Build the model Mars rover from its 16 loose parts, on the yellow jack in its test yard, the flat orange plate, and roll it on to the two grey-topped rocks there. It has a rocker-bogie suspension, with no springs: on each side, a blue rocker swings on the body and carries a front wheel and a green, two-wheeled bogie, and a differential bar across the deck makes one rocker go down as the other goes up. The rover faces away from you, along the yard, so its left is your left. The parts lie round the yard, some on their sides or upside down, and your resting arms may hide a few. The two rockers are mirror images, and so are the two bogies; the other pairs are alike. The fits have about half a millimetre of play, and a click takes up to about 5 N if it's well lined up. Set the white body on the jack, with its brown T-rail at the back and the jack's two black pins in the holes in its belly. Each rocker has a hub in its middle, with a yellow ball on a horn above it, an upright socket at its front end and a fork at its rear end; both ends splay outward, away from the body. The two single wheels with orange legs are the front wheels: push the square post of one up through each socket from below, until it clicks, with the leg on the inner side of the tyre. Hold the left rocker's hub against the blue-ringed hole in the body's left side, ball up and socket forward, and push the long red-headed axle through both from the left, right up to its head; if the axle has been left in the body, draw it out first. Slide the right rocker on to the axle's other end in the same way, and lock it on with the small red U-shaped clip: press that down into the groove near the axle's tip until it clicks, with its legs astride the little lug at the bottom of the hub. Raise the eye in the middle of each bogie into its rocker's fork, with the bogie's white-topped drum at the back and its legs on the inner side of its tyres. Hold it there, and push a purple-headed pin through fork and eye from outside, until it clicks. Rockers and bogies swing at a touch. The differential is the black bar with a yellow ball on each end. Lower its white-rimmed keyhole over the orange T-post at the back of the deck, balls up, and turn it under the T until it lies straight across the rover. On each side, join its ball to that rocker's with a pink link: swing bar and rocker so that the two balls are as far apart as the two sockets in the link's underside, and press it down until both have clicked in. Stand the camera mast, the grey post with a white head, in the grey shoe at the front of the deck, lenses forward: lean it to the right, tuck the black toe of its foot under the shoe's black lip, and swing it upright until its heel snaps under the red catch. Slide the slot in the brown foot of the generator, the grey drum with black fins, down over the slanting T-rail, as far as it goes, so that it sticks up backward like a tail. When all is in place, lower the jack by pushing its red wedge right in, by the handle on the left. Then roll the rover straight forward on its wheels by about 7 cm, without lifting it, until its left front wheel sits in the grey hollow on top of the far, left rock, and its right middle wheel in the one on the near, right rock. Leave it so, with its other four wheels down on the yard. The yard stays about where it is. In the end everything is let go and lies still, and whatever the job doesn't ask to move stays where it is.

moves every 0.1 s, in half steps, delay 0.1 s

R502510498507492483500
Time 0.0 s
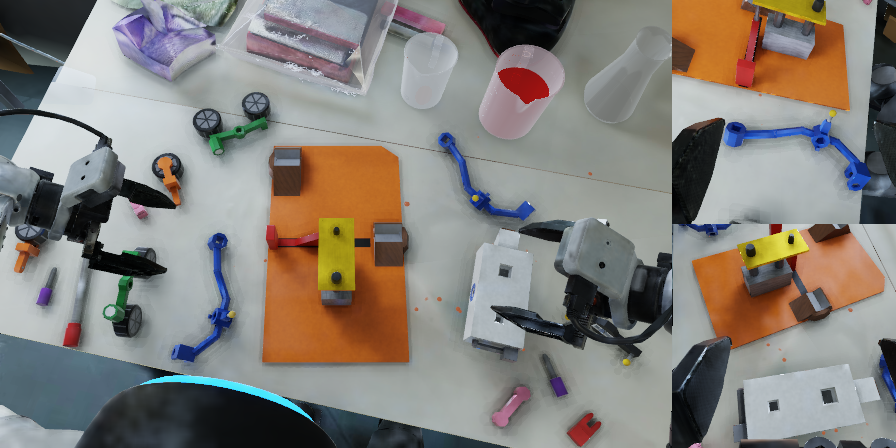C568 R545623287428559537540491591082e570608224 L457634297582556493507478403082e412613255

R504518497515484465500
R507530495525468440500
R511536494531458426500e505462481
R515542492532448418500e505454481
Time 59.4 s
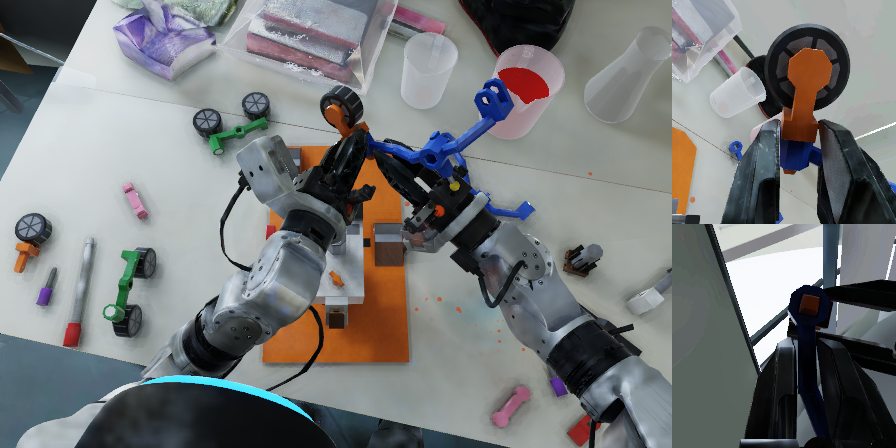C568 R511613314427487567434490426010e566607243 L507610321538512592560421486018e460639260

hold
hold
L502500500500502500514
L502500500500502500514
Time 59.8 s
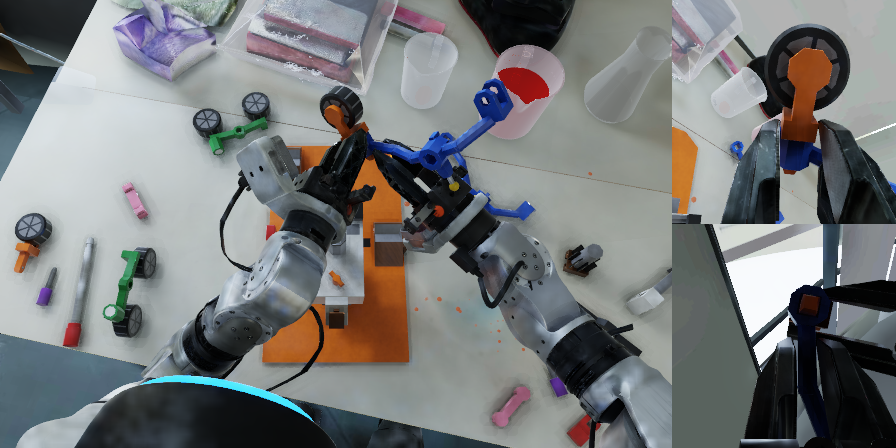C568 R511613314427487567434490426010e566607243 L507611321537512592560421486019e460639260

L502500500500502500510
hold
hold
hold
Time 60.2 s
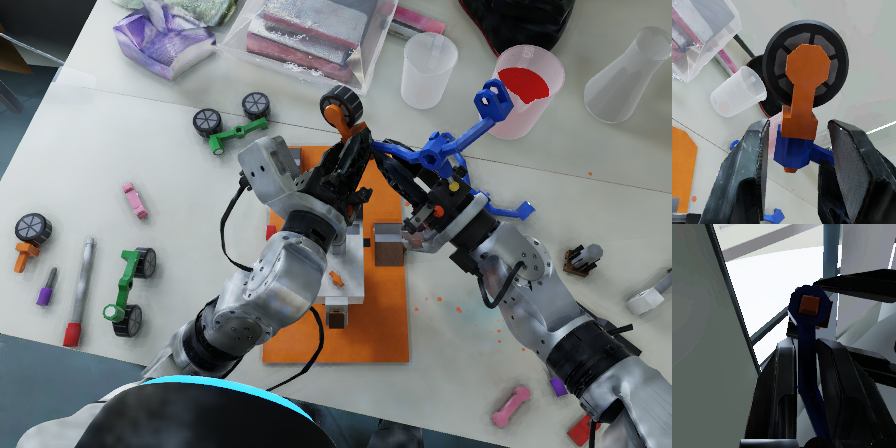C568 R511613314427486567434490426010e566607243 L507611321538512592560421486030e460639260

hold
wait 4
L494496487502500502509
L488494475505500505509
L489496477508502513506
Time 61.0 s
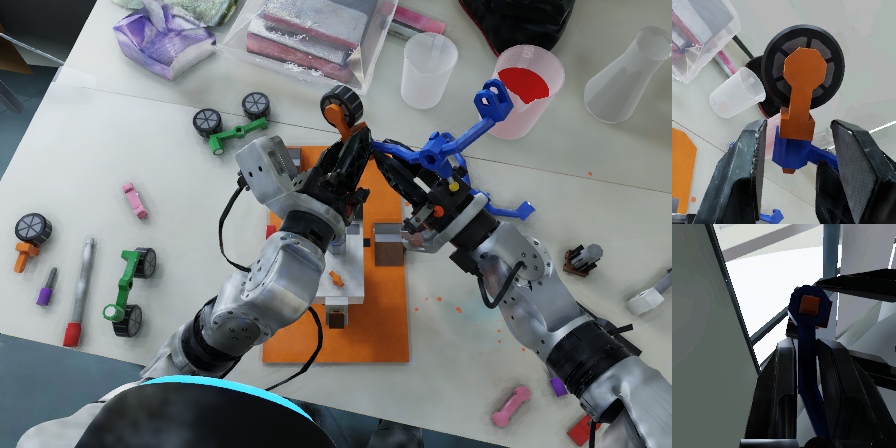C568 R511613314427486567434490426010e566607243 L506610320538512592560422485036e459639260

L488500488511502521500
L491504495509500517500
L497502496503500510500
hold
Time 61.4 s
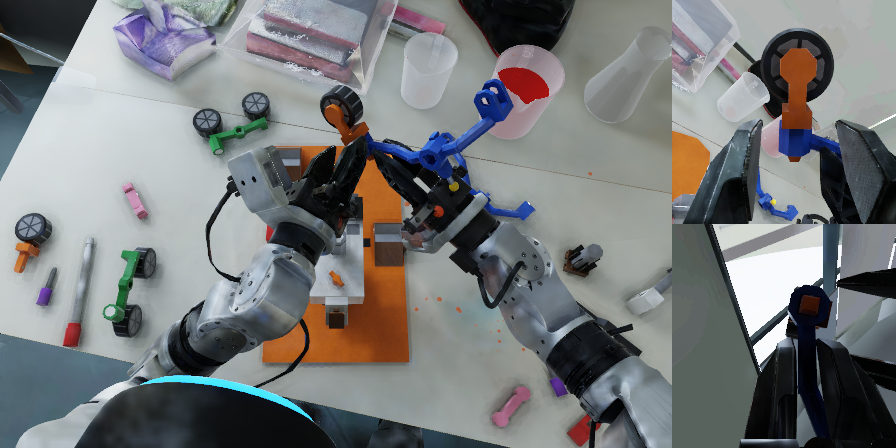C568 R510613314427486567434490426010e566607243 L505609318539510592566428480039e456639260

hold
hold
hold
L504502514500500498500
L510502527498502498500
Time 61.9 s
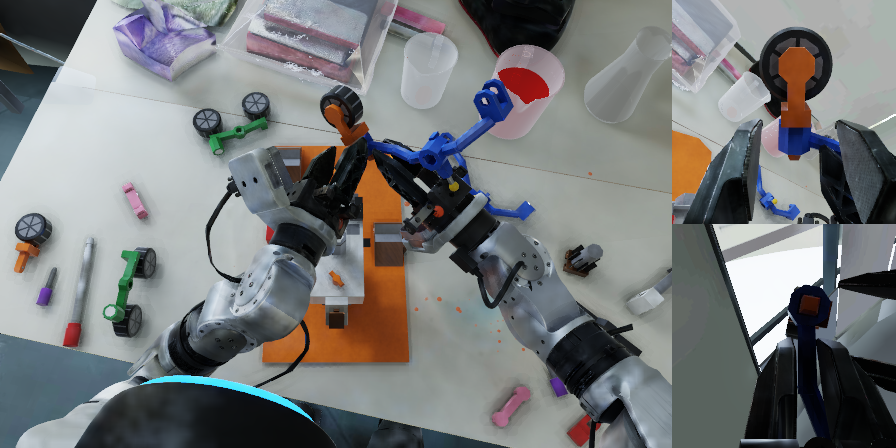C568 R510613314427486567434490426010e566607243 L505609318539510592567429480039e456639261

L511504533495504497500
L511506531495504497500
L507506519
L501504510
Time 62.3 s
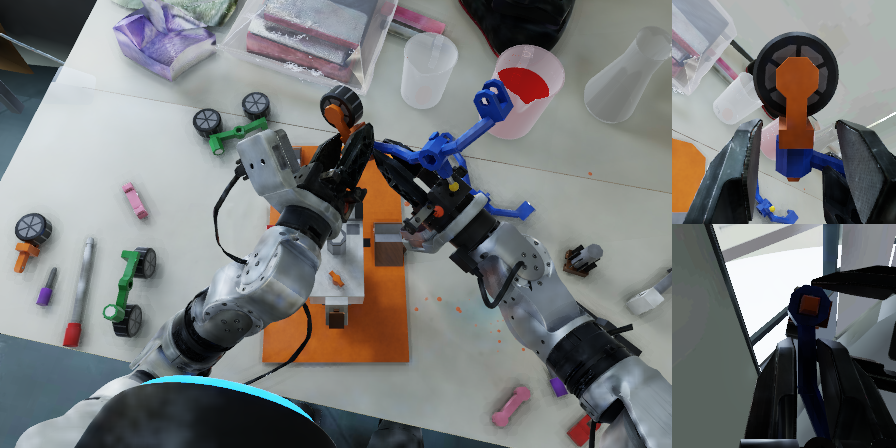C568 R510613314427486567434490426010e566607243 L507610322540511591566428479039e457638262

L501502504498500498468
L500500502498500498468
L500500502498500498480
L498500502500500498490
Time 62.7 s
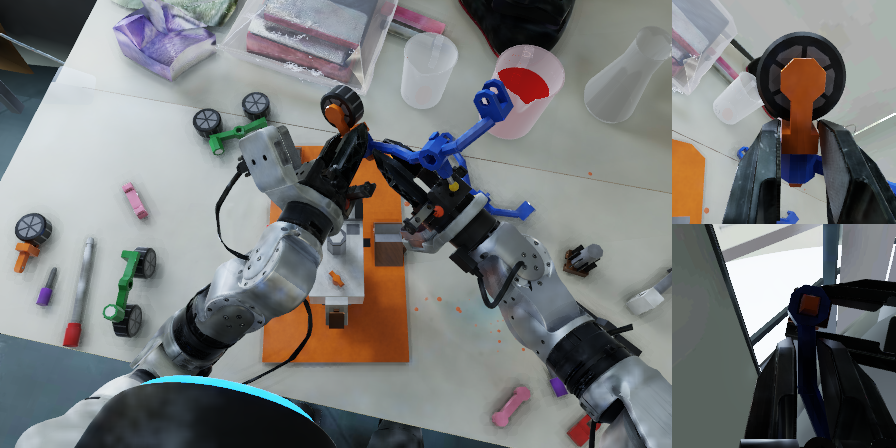C568 R510613314427486567434490426010e566607243 L507610323540511591566428480018e457638263

L498500502500500498490
L500500502500500500490
hold
hold
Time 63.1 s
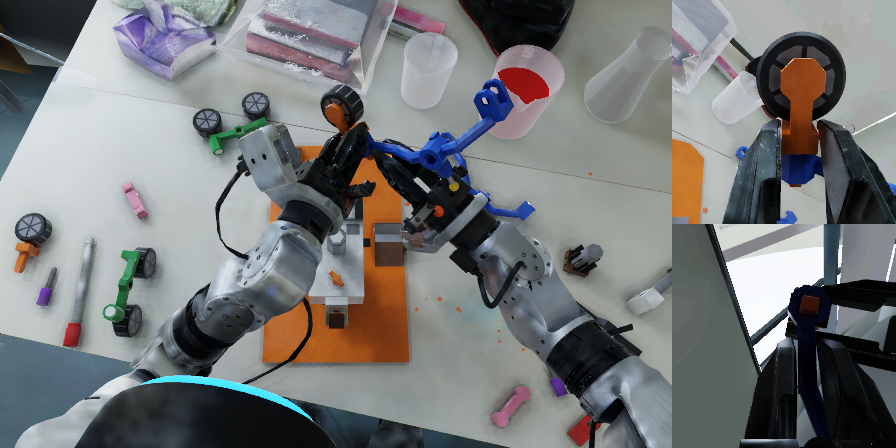C568 R511613314427487567434490426010e566607243 L507610323541511591565427480018e457638263

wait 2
L502500498
R498498500 L502502498502498502490
R498494500502500502490 L507506495502500502490
R498488500 L511508492501502504490
R496482501507498503490 L513512490499506504490
R494476501509498503490 L516516487497508505490
R494476501509498505490 L515514490497506505490
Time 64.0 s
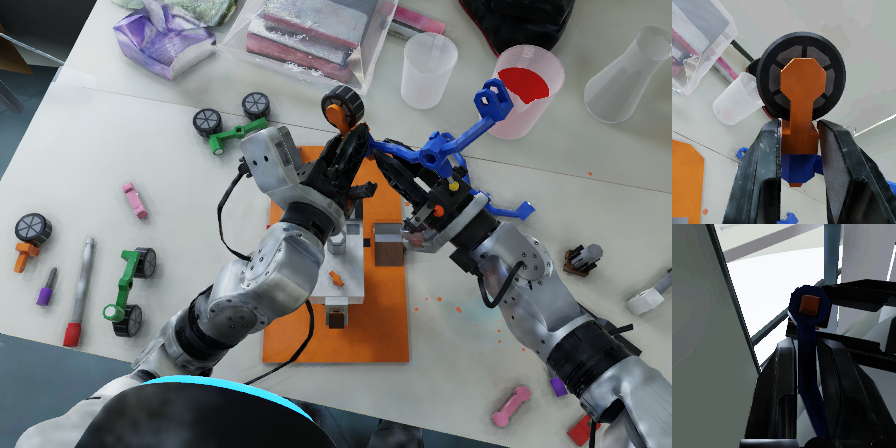C568 R511613314427487567434490426010e566607243 L507610323540511591566427480018e457638262

R494476499507498503490 L515512490496506503490
R496486499505500503490 L509508493498504502490
R498494498502500502490 L503502495500502502490
R500500498500500500490 L500498498502500500490
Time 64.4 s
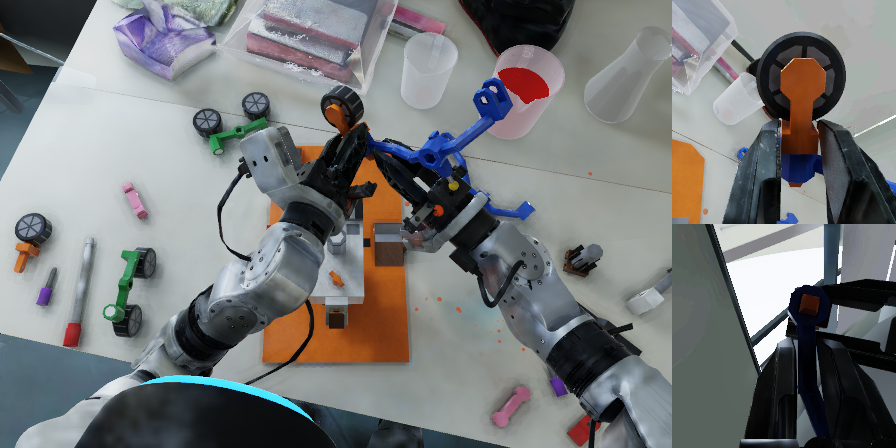C568 R511613314427487567434490426010e566607244 L507610323540511591566427480018e457638262

R500502498 L500498500
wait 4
R500500498500500500514
R500500498500500500513
R500500500500500500510
hold
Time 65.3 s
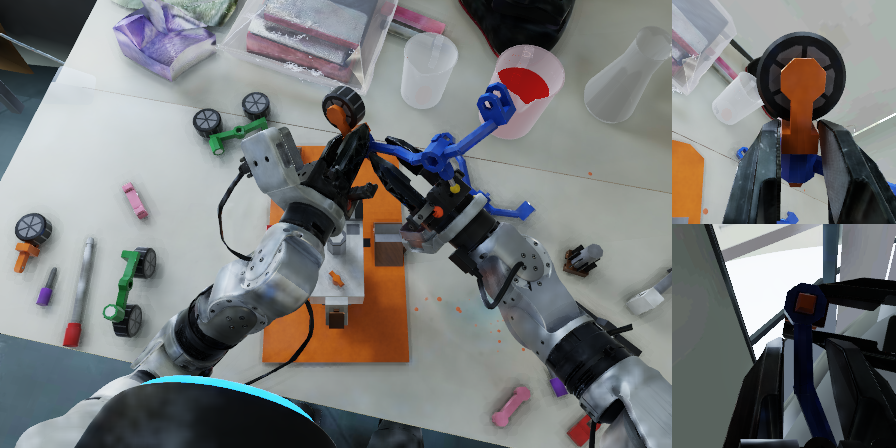C568 R510613314427486567434490426021e566607243 L508610323540511591566428479018e457638262

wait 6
R514502486494500503505 L478490503501478504490
R528504470489500508505 L459482508503456506490
R515496476462498528500 L429474509517432506490
R491482493438498548500 L410476506531420505490
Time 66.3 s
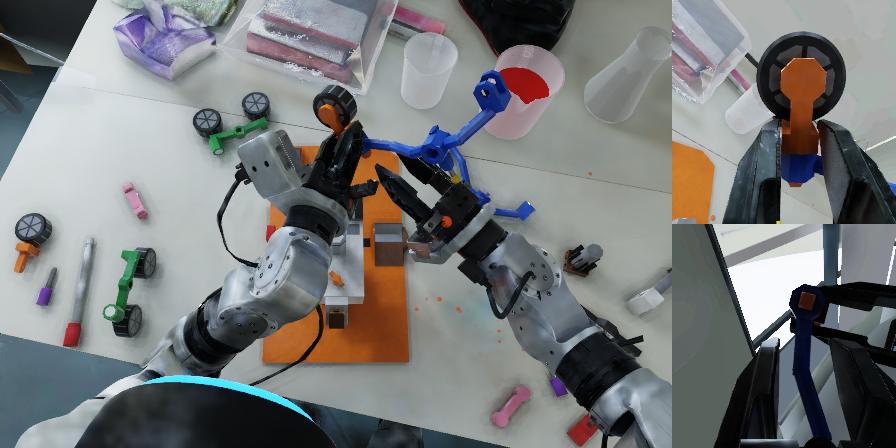C568 R513614311427488568434485426026e567605241 L504609323526511596570429489018e460638261

R467476507416496561500 L405486500543432487490
R459480510405496565500 L408494496552454468490
R457480509399492568500 L422502504539484439490
R456482507395490568500 L433502512526506419490
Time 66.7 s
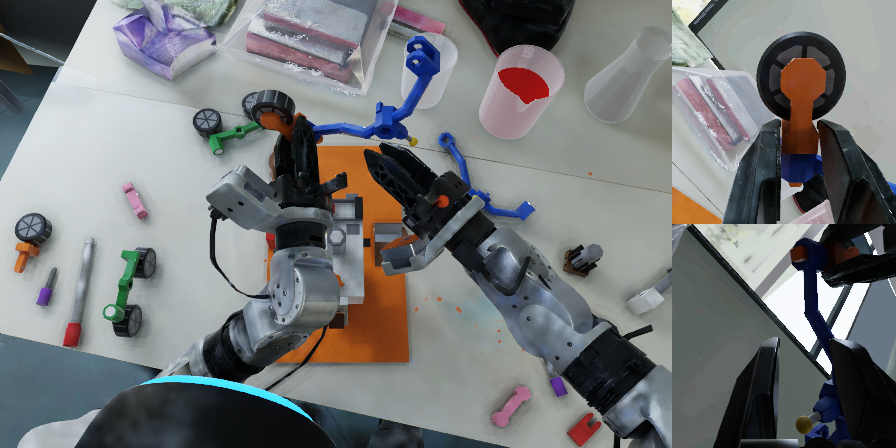C568 R508608312429496570449434445026e567600241 L488609323492490599564423497018e461641256

R456480505395484568500 L448506520504518417490
R458476504397480568500 L457514525488520421490
R462474504399474568500 L475510520485520440490
R466470501401470568500 L484510517485516454490
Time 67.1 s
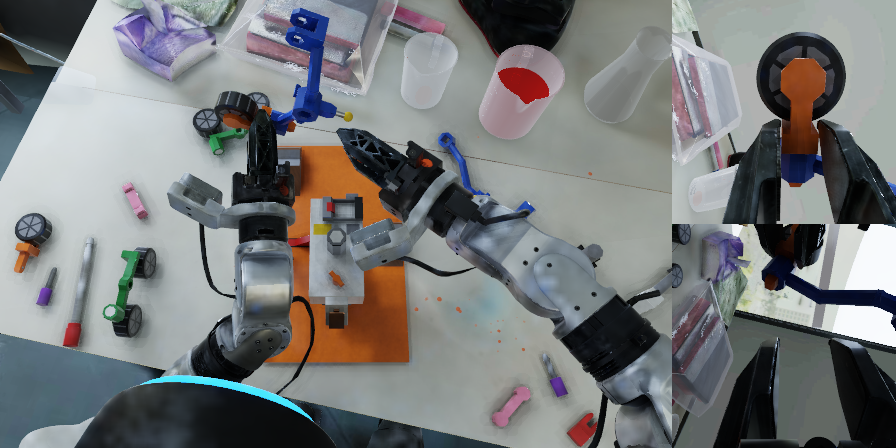C568 R500604313422509562484401494026e565598247 L479611326495491599523403492018e458643252

R470464503405466567500 L491506509492508475490
R474460502409462566500 L494502503496504488490
R480460503420464561500
R487462506429466555500
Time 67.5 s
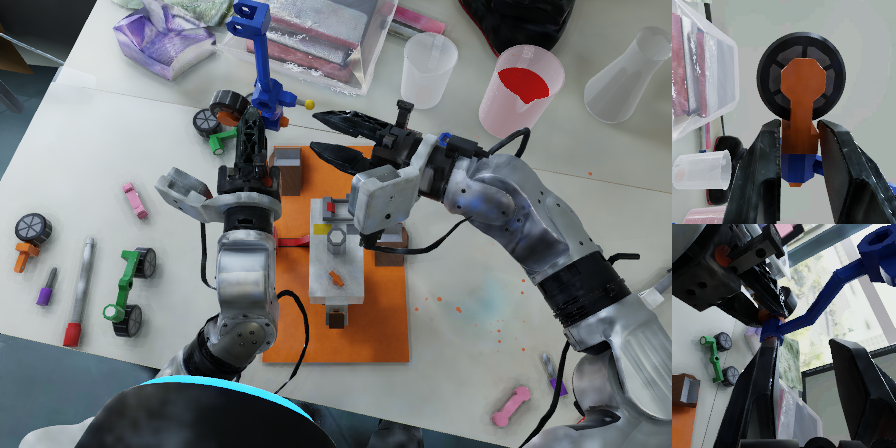C568 R494601314408508539514415550026e559601255 L477612328499496600507400496018e458643253

R493464505448474544500e468526529
R497470505461480534500
R505478503479490519500
R504486501491496509500
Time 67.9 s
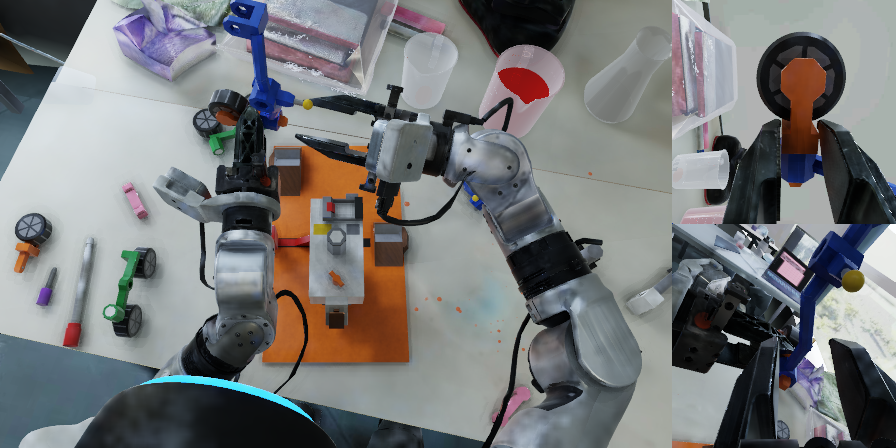C568 R492597315403496524521439576026e554605260 L477612328499496600507400496018e458643253

R504490499
R502490498
R502490498
R502492498
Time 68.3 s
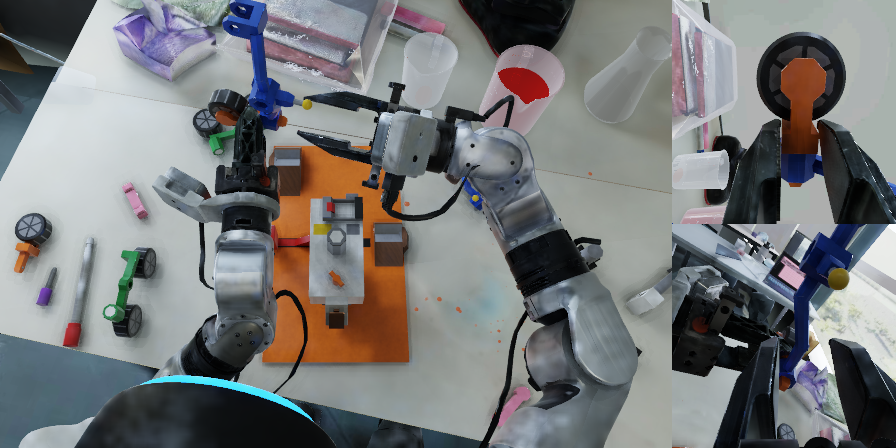C568 R493596316403495524522441578026e553606261 L477612328499496600507400496018e457643253

R502494500
R500496500
hold
hold
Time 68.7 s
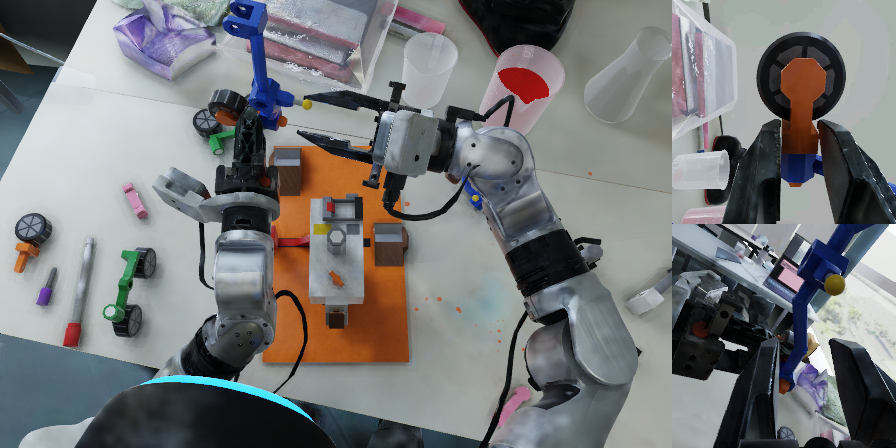C568 R493596316403494523522442578026e553606261 L477612328499496600507400496018e457643253

R480498503506502501500
R460500504510502502500
R448504506510502499500
R450508505
R470506504
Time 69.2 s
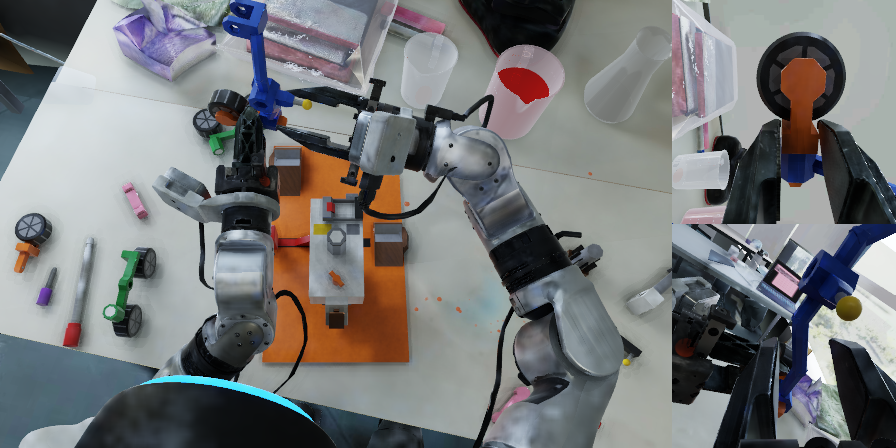C568 R487594316403491524525439575026e551606263 L477612328499496600507400496018e457643253

R484508502
R496508503
R496506501
R496506501
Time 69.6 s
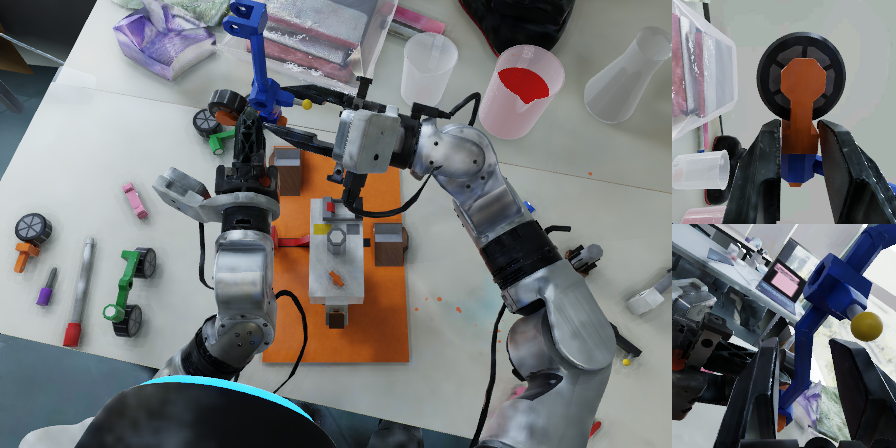C568 R485595317403491524524438575026e550606264 L477612328499496600507400496018e457643253

R496504501
hold
hold
hold
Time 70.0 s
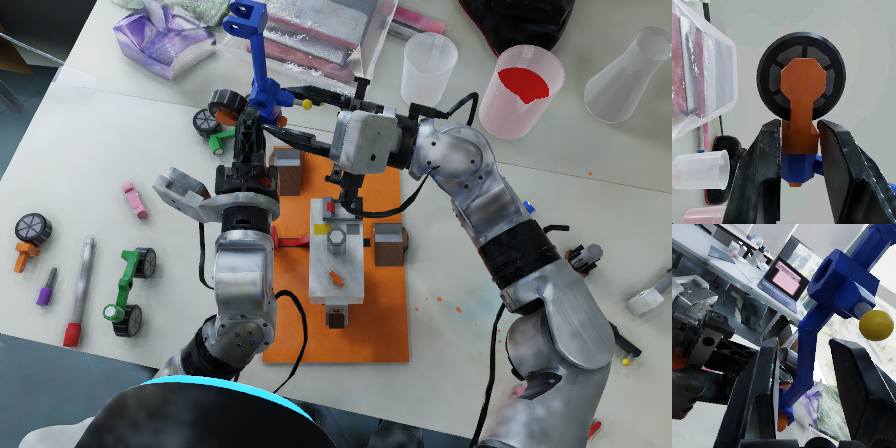C568 R484595317403492524524438575026e549606264 L477612328499496600507400496018e457643253

hold
R500500500500500502474
R500500500500500502474
R500500500500500500486
R500500500500500500490
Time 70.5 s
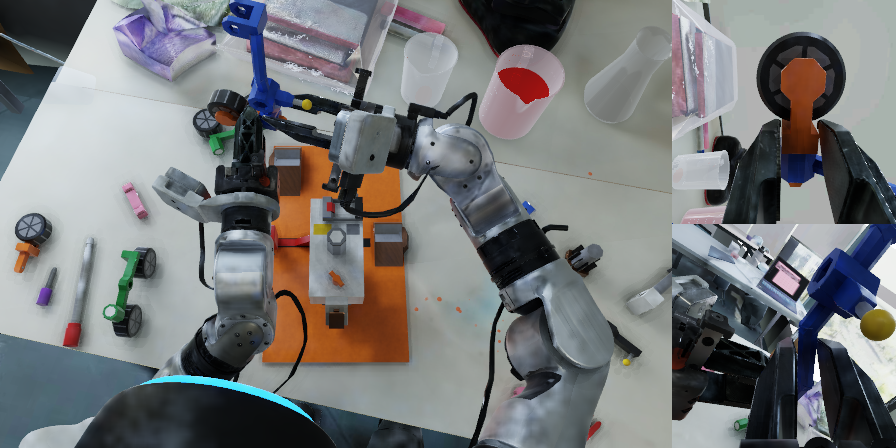C568 R484595317403492524524438575010e549606264 L477612328499496600507400496018e457643253

R500500500500500500490
R502500500500500500490
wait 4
L502500500500500500514
L502500500500500500513
L500500500500500500510
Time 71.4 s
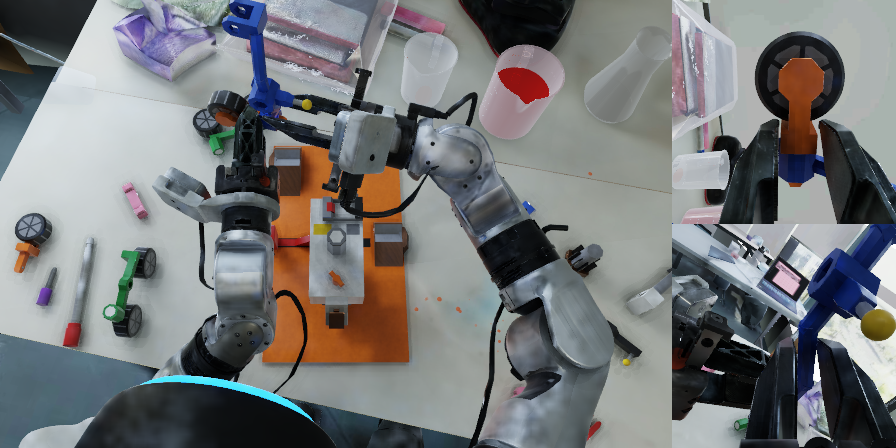C568 R484595317403492524524438575010e549606264 L477612328499496600507400496024e457643253

hold
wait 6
L499502480
L500502458
L486502446503500508510
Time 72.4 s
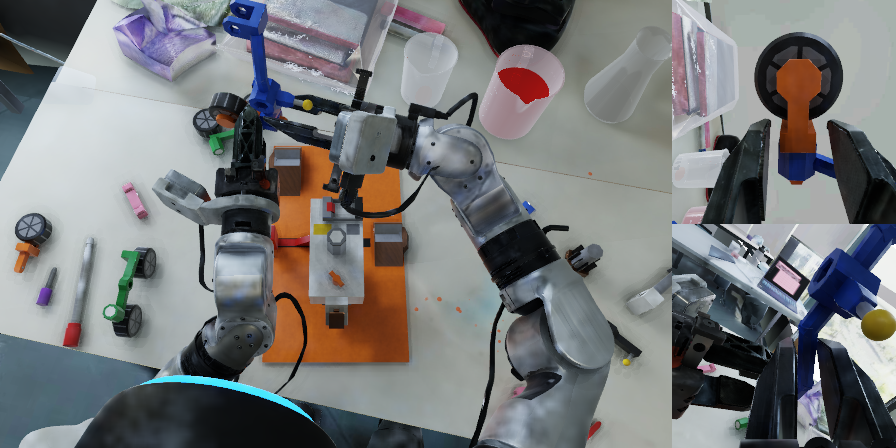C568 R484595317403492524524438575010e549606264 L477613326499497600507400497029e456643251

L476498447506502515510
L445508446509504533506
L424518441509504547500
L404532429509502557500
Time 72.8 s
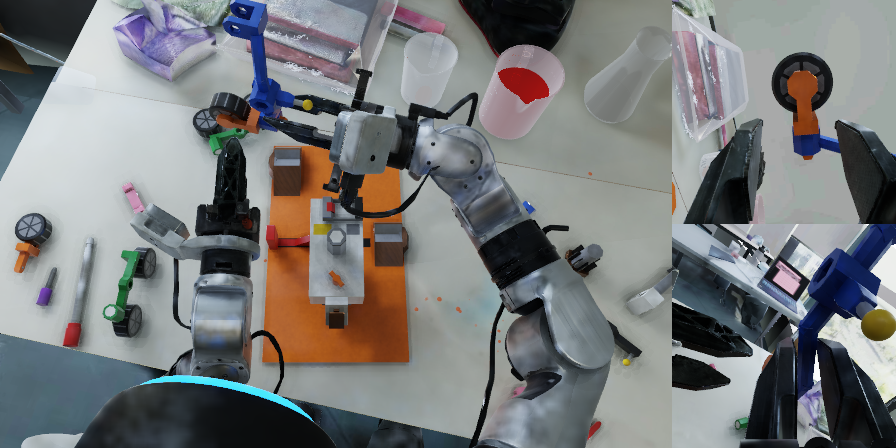C568 R484595317403492524524438575010e549606264 L470615317501494600522403494039e447645242

L402540424505500560500
L397546419499496561500
L393542419499492561500
L393538419493492562500
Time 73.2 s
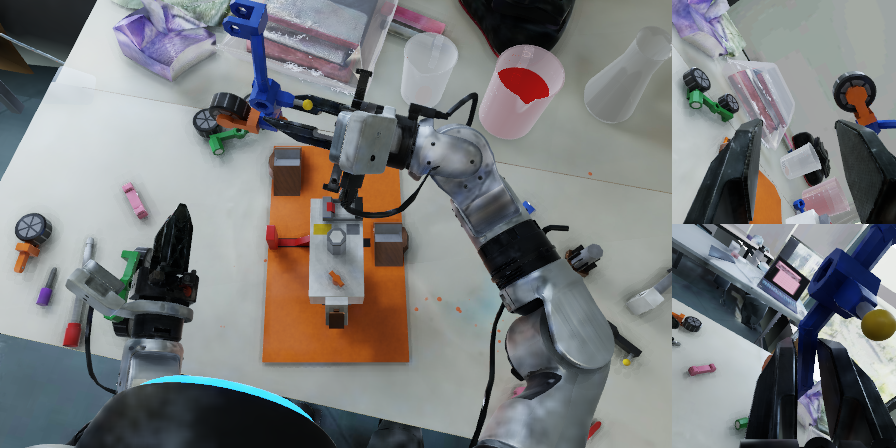C568 R484595317403492524524438575010e549606264 L454626303504499600558418496039e423635223

L393538419489494562500
L402538428482496557500
L409538433480498554500
L418540440477502550500e475408494
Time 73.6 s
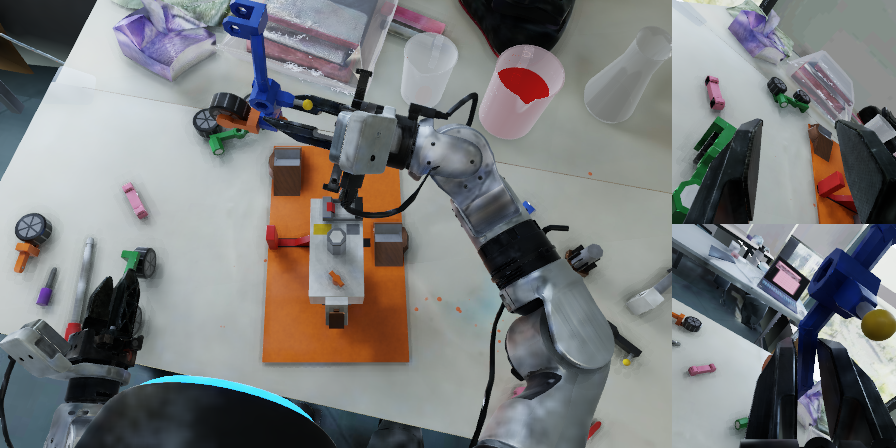C568 R484595317403492524524438575010e549606264 L438635288501512599583444505039e413615210

L420548441473504549500e480420503
L427560446469506547500
L427570448463506548500
L434578453460510546500
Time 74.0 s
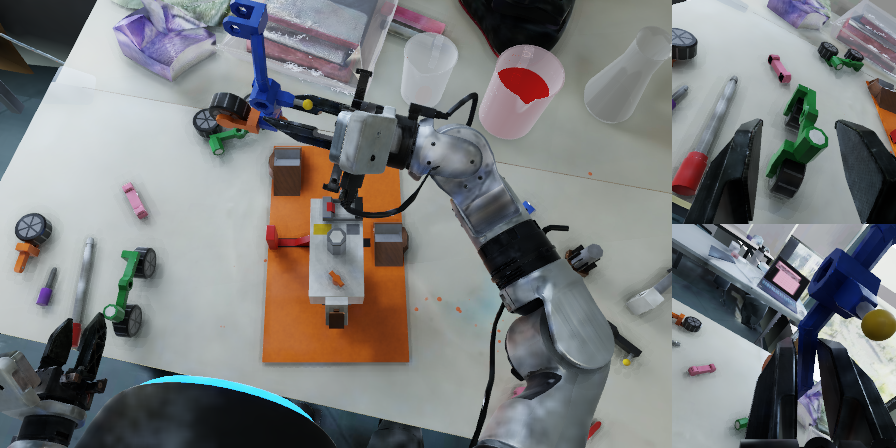C568 R484595317403492524524438575010e549606264 L427645279500529596595471509039e409602210

L438584453456512545500
L447574459463508536500
L454562464468506531500
L468538475479502519500
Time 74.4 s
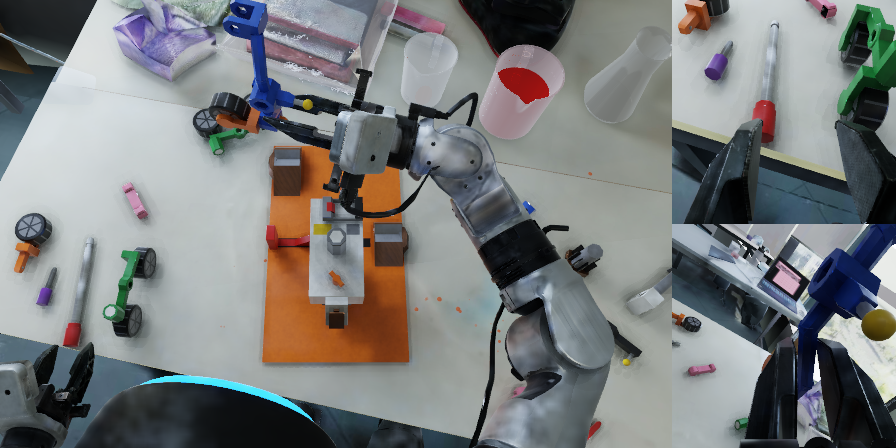C568 R484595317403492524524438575010e549606264 L419658273499548588600494505039e408599212

L480518485488502512500
L486506490495500505500
L486504490497498505500
L486504490497496505500
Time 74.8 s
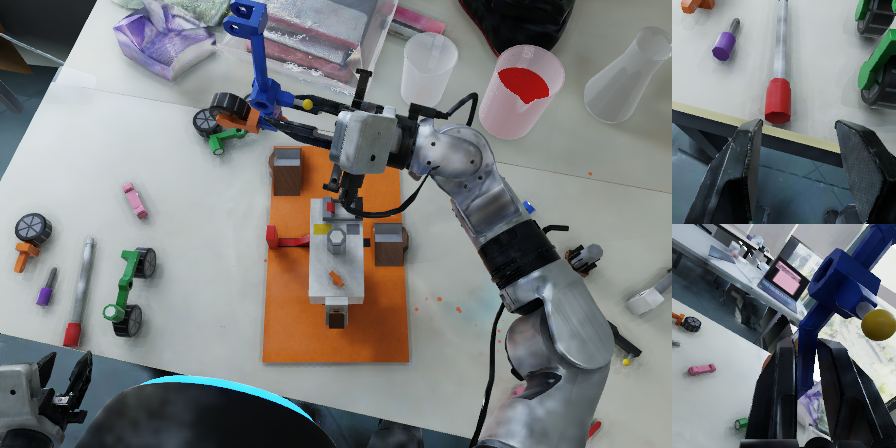C568 R484595317403492524524438575010e549606264 L418662271498553585600499503039e407599213

L487504492497496505500
L489502494
L493500497
L496500499
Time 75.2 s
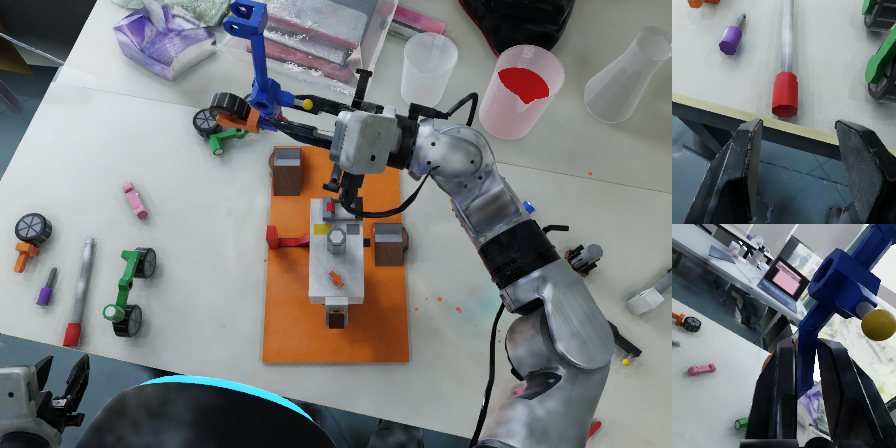C568 R484595317403492524524438575010e549606264 L417662270496554584600501504039e407599213

hold
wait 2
L494514515502504500500
L489526532502506500500
L488534538
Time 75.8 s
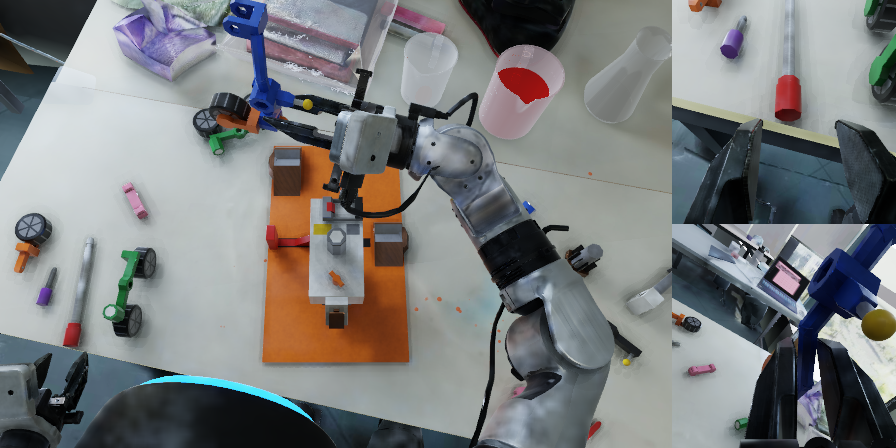C568 R484595317403492524524438575010e549606264 L416663273497552585600501502039e407600214

L491534532
L494524517
L497514505
L498506498500500500468
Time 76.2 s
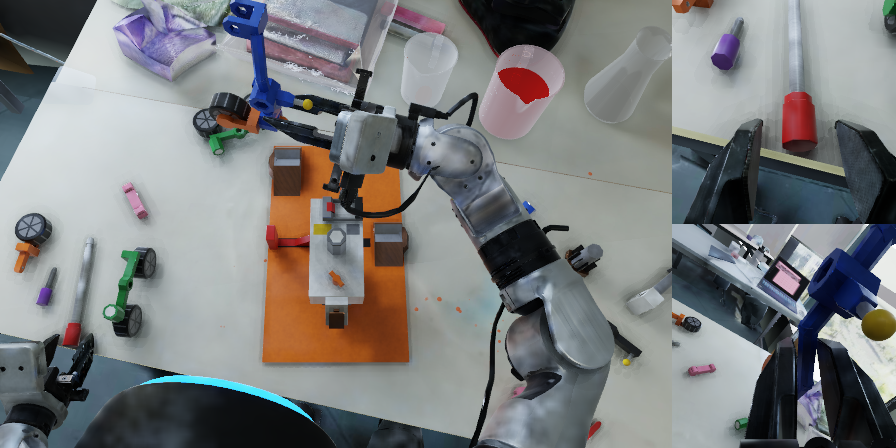C568 R484595317403492524524438575010e549606264 L415667278498553585600501501039e407605216

L500500502500500500468
L500500500500500500480
L500500500500500500490
L502502500500500500490
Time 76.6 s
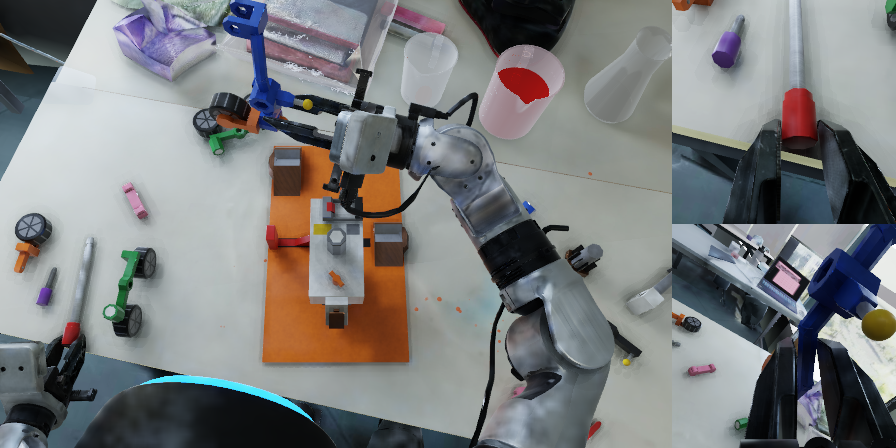C568 R484595317403492524524438575010e549606264 L415668278498553585600501501018e407605216

L500502500500500500490
hold
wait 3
R499514494513494482490 L503478504502506502490
R498528488527490462490 L505454507507512503490
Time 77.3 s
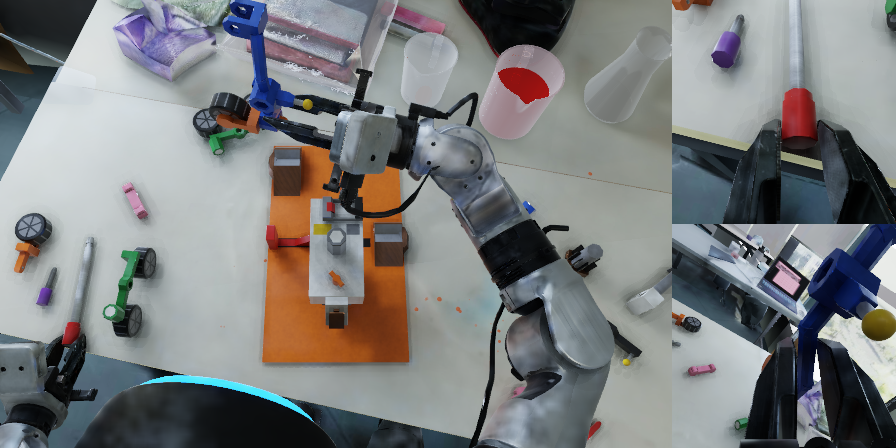C568 R484595317403492524523437574010e549606264 L415667278498553585600501501018e407604216

R497552480545482435490 L517430532522540511490
R496570476552476417490 L529414560539564514490
R501580478557470408490 L541416573546590525490
R505584479558468404490 L547420570548600533490
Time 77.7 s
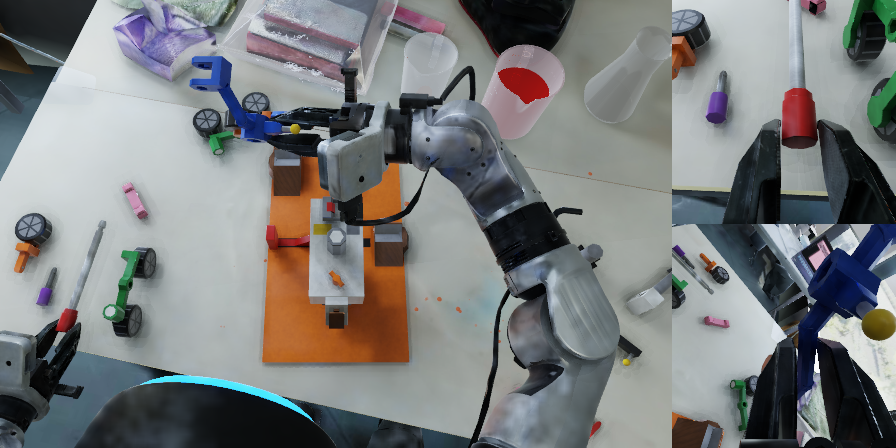C568 R483602313404522514489417555010e548600266 L418658282517544588597510476018e406600220

R507586479556464403490 L557430566544604540490
R511586482556460403490 L561440557541604544490
R512584484552456403490 L576454547539602547490
R517584489552454403490 L583462542541598546490
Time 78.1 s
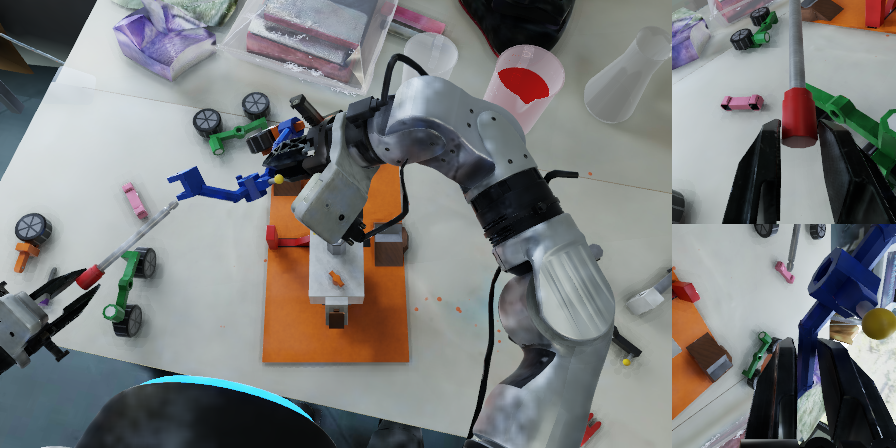C568 R482614307426566509435425515010e542592269 L430647292561532572560540431018e405604229

R521580493550452403490 L591482527536586539490
R523578494550450403490 L592492519535574531490
R524570498547450408490e443494513 L576502507525554520490
R525564502543450413490e443502511 L561504505522540513490
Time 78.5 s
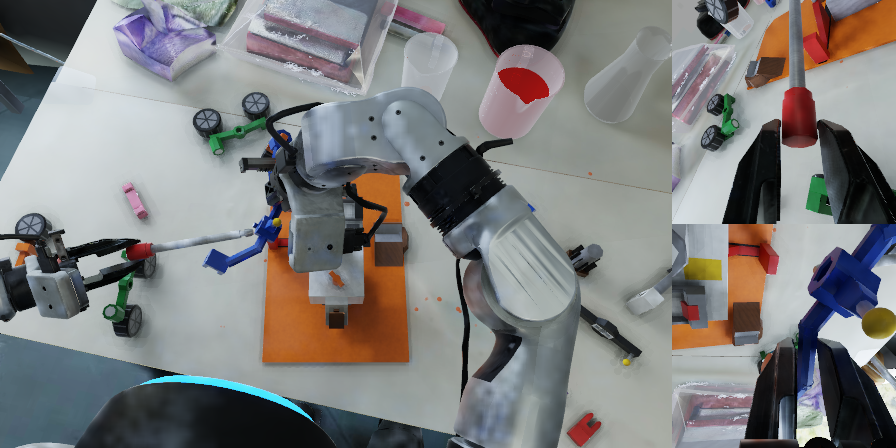C568 R483627304466593516408472472010e534586271 L447644296584534542512564424018e407611240

R519556507536460432490 L533500503513520506490
R520550511530470445490 L515492504510510502490
R520550513519486467490 L501486504506502501490
R516552512509496480490 L501482506508502499490
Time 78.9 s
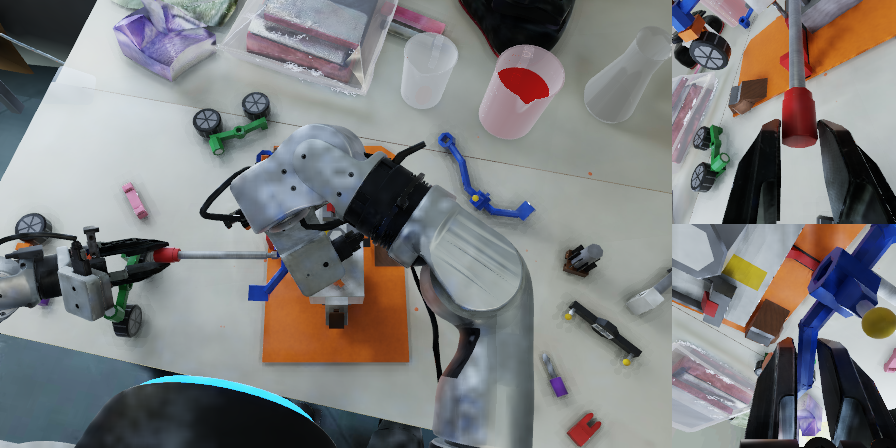C568 R485637302494595529416511447010e526588273 L452647296587537533499568427018e408615244

R514534512505502491490 L501480508508502499490
R508516511505504495490 L501480510508502499490
R508506511505504495490 L499482508506500497490
R509506509503504495490 L499486506
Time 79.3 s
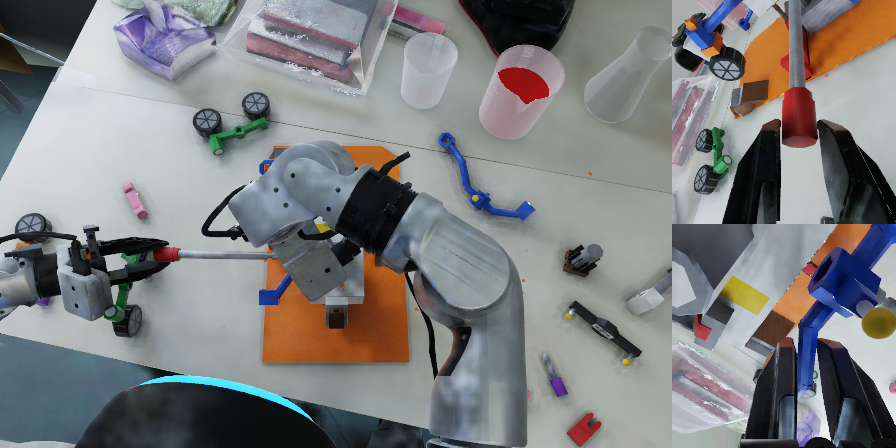C568 R486642303498595531418516445010e525590273 L453646296587536533498569428018e408615244

R511506508503504495490 L499490504
R509504509503502495490 L500496502
R507504507
R505502505
